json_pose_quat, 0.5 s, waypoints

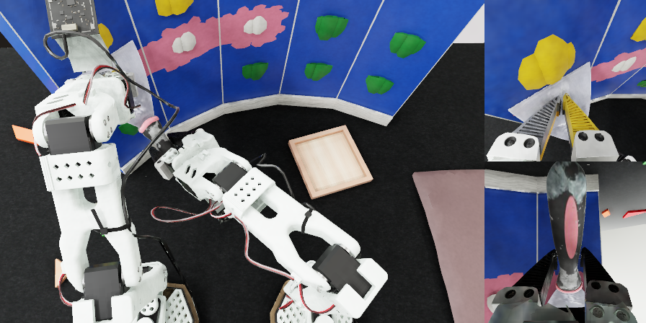R 206 106 150, 58 59 -56, -71 71 1, 20. L 246 133 248, 79 10 -60, 12 -99 -1, 0. Camera -12 3 573, 42 -3 -91, -1 -100 2
{"right": {"position": [0.206, 0.106, 0.150], "rotation": [0.434, -0.336, 0.815, 0.184], "gripper": 0.020}, "left": {"position": [0.246, 0.133, 0.248], "rotation": [0.030, -0.894, -0.050, -0.444], "gripper": 0.000}}

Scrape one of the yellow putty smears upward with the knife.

{"right": {"position": [0.205, 0.102, 0.202], "rotation": [0.404, -0.343, 0.831, 0.171], "gripper": 0.000}, "left": {"position": [0.247, 0.139, 0.282], "rotation": [0.036, -0.869, -0.053, -0.491]}}
